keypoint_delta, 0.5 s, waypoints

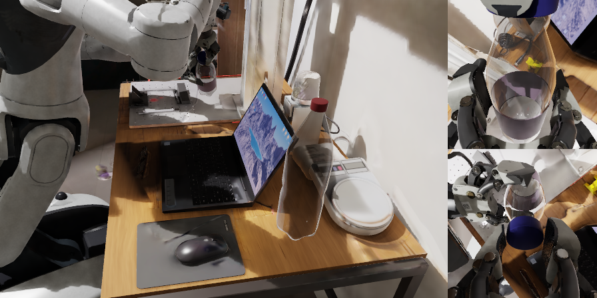R -45 374 1102, 5 82 57, 85 27 -45, 44. L -36 448 1144, 88 24 -41, -48 52 -71, 71. Camera 624, 2 54 84, 100 -3 0

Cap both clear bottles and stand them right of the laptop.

R499500497523490510474509489 L500500502521479529482521471
